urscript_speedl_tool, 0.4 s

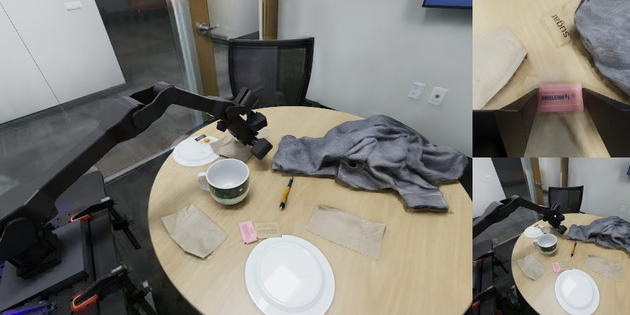R 40 516 675, 47 84 28, 50 1 -86, 53. Camera 531, -5 63 77, 100 8 0

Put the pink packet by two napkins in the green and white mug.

speedl(in_tool([-0.019, 0.073, -0.208, 0.02, -0.50, -0.06]), a=5)
rq_move(116)
